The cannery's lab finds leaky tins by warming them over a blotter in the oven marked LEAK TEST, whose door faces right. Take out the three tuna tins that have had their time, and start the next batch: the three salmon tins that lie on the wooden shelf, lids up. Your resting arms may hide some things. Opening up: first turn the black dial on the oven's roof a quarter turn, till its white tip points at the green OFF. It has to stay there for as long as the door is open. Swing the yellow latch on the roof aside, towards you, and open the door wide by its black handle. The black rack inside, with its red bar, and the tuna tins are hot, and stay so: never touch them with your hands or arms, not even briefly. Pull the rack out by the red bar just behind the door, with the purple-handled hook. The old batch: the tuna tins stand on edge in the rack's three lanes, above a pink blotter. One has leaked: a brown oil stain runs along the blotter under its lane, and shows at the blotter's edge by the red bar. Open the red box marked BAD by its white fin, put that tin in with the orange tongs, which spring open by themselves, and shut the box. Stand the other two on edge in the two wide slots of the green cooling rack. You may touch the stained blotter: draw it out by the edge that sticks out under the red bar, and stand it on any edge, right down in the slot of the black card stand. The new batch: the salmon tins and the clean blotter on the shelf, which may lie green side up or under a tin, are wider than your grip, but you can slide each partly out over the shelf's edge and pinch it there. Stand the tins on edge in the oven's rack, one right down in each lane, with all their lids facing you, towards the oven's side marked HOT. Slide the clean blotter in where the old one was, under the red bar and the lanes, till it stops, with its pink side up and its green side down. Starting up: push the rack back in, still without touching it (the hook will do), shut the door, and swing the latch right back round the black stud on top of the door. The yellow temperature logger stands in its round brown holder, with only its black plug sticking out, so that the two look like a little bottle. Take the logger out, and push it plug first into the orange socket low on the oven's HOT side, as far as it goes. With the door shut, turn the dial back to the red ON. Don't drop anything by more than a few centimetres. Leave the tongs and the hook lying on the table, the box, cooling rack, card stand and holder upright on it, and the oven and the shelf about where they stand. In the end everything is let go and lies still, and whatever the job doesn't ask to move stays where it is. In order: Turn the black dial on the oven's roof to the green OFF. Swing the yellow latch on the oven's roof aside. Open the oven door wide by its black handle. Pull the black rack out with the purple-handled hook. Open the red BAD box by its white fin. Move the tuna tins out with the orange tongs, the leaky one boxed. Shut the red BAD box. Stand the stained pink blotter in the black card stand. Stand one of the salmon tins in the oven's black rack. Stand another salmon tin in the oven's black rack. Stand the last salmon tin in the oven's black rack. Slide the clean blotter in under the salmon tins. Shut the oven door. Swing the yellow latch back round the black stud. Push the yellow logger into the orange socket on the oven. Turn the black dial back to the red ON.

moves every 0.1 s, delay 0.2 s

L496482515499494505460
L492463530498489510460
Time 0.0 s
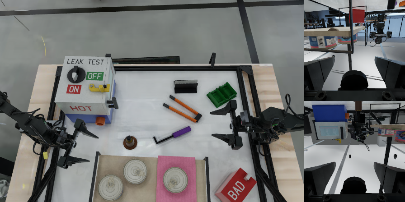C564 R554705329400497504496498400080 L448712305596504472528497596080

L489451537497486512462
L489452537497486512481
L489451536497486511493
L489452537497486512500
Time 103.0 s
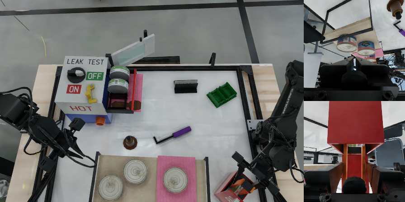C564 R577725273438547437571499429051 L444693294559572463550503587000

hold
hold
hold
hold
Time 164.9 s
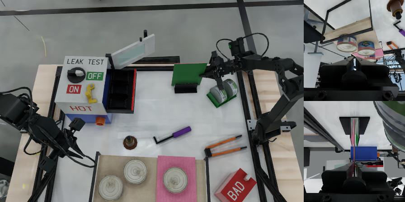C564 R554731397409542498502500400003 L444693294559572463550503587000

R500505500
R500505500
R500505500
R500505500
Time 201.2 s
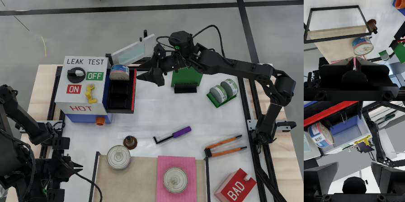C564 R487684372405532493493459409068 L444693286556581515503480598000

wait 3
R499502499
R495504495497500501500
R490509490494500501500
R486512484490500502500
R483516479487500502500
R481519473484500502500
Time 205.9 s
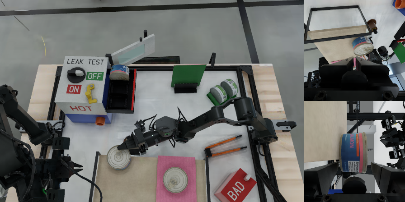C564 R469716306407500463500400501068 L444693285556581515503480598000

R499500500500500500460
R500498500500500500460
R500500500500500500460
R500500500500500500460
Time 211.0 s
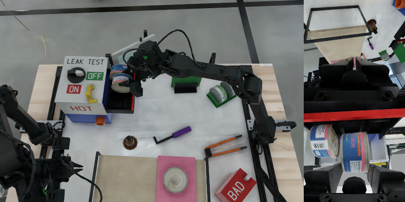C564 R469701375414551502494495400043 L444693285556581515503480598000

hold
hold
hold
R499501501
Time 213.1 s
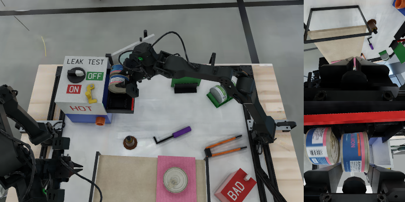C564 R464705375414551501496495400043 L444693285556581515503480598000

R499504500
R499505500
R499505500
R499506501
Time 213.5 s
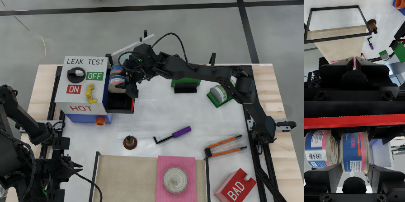C564 R464706375414551501496495400043 L444693285556581515503480598000

R499506501
R499504501
R499505501
R499503499
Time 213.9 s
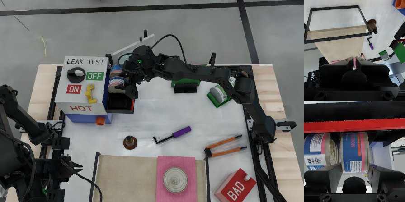C564 R463708375414551501496495400043 L444693285556581515503480598000

hold
hold
hold
hold
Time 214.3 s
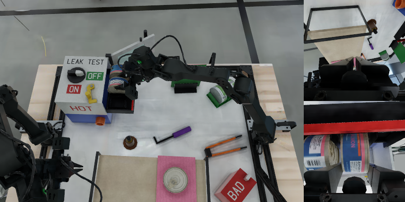C564 R463709375414550501496495400043 L444693285556581515503480598000

hold
hold
R501501501500501499514
R500501500500500499510
R500500500500500500508
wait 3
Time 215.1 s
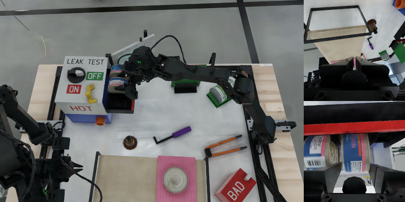C564 R463709375414551502495495400053 L444693285556581515503480598000

R513483497
R526465495
R530460482
R527465469
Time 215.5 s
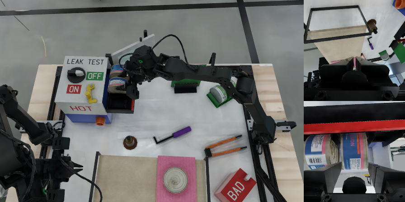C564 R468702374414551502495495400053 L444693285556581515503480598000

R524472459500500499460
R524471461500500500460
R524470461499500500461
R524470461499500500480
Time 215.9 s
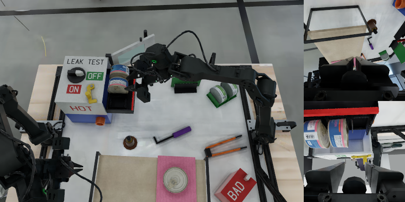C564 R478688360414551502495496400020 L444693285556581515503480598000

R524471460
R523471460
R523472460
R524471461
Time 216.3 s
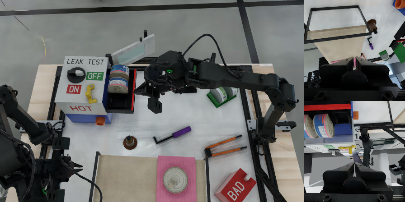C564 R487676344414550501496495400000 L444693285556581515503480598000

R524470461
R524470461499501500500
R515481477
R505493492
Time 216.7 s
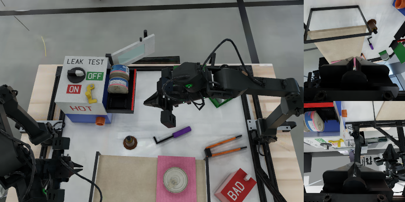C564 R496664328414550502496496400000 L444693285556581515503480598000

hold
hold
hold
hold
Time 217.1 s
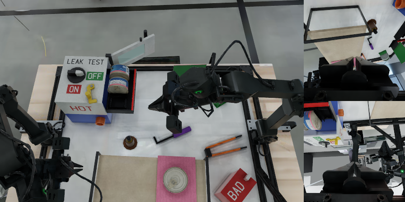C564 R497662326414550502494495400000 L444693285556581515503480598000

R501507491502496498500
R504525466506488494500
R512550436511478488500
R525568413515470485500
R541578405519464484500
R555579411520462485500
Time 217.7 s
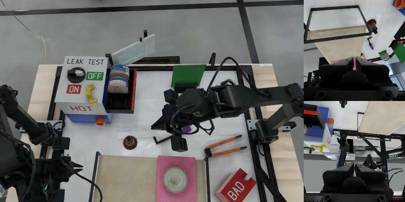C564 R502679304423563487522507403000 L444693285556581515503480598000

R561571426519464488500
R555557448516470491500
R538535470510481495500
R516514489504492498500
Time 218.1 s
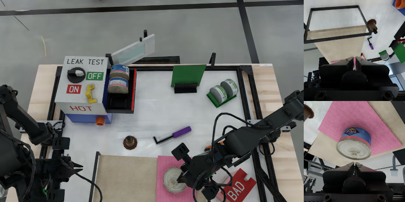C564 R526707272447580473568521430000 L444693285556581515503480598000

R503502499
hold
hold
hold
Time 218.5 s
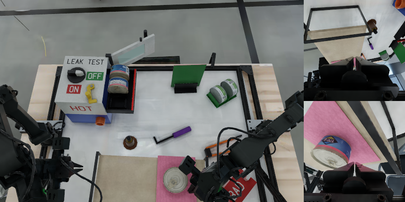C564 R530711270450582472573523435000 L444693285556581515503480598000

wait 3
R499507499
R500513499
R500516500
R499513500
R495509503
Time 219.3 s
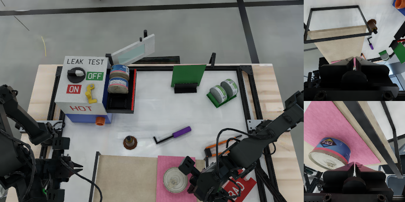C564 R530714270450582472573523435000 L444693285556581515503480598000

R490506506
R488506508
R492504505
R492501505
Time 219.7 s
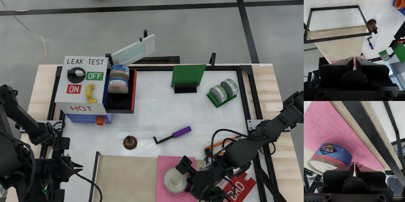C564 R527717272450582471573522435000 L444693285556581515503480598000

R490500507
R487500509
R489501507
R489500507
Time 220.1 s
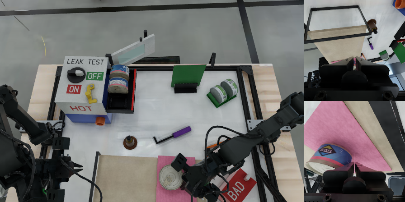C564 R523717274450582471573522435000 L444693285556581515503480598000

R488500508
R487500509
R490500507
R489500507
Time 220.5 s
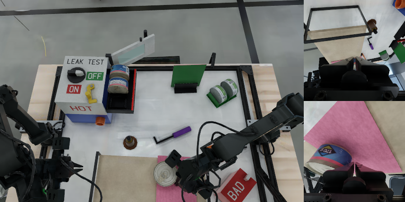C564 R518717277450582471573522435000 L444693285556581515503480598000

R488500507
R487500509
R490501507
R489500508
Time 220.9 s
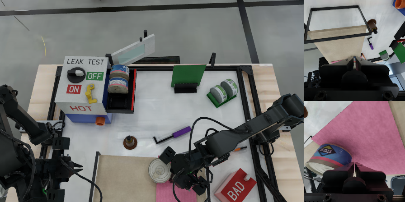C564 R514717280450582471573522435000 L444693285556581515503480598000

R488500508
R487500509
R489500507
R490501507
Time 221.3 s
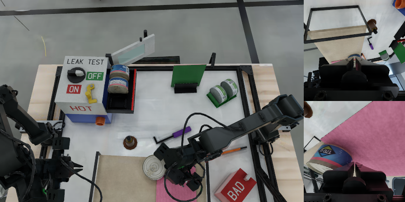C564 R509717283450582471573522435000 L444693285556581515503480598000

R488500508501500501500
R487500509
R489501507
R489500507
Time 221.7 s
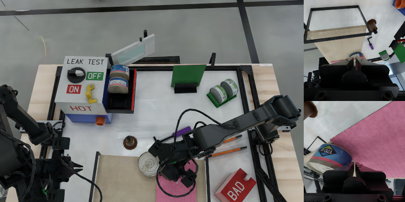C564 R505717286450582472573523435000 L444693285556581515503480598000

R488500508
R488500508
R489500508
R494500504
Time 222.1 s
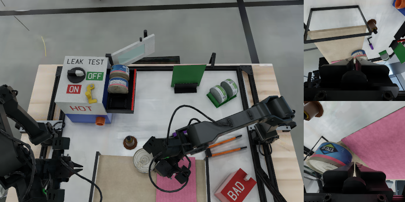C564 R500717289450582472573522435000 L444693285556581515503480598000

R498501501
R503492499
R506484497
R504473498
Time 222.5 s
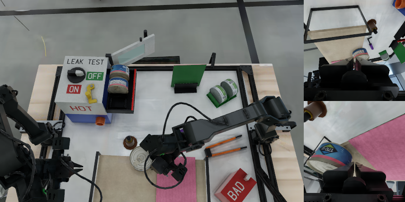C564 R499717290450582472573522435000 L444693285556581515503480598000

R502468499
R501479500
R500494501
R500502501
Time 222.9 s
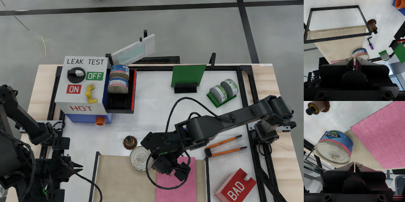C564 R500706289450581471573523436000 L444693285556581515503480598000

hold
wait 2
R497490514494505500540
R494480529489510500540
R493474537486512501540
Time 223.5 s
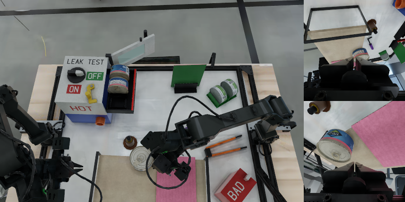C564 R500706291450581471572521434009 L444693285556581515503480598000

R494474536486511501538
R497485520492506501525
R498494507497502501512
R500500498
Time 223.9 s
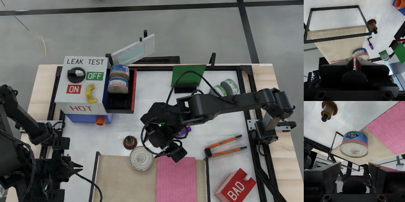C564 R497696305443575465560509421066 L444693285556581515503480598000

hold
hold
hold
hold
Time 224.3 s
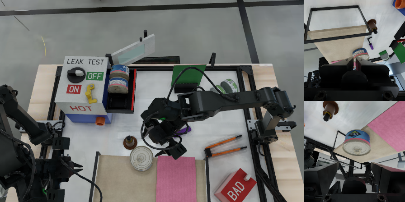C564 R497696304443575465560509421068 L444693285556581515503480598000

R500501500
R498502501498502499500
R494503500495504500500
R491504500492506500500
R488505500489508501500
R487506501487509501500
R486507501485510500500
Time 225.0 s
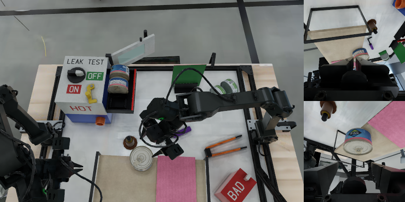C564 R493698304440571463554502416068 L444693285556581515503480598000

R486507501483511500500
R485507502481511500500
R486508503480511500500
R487509503478511499500
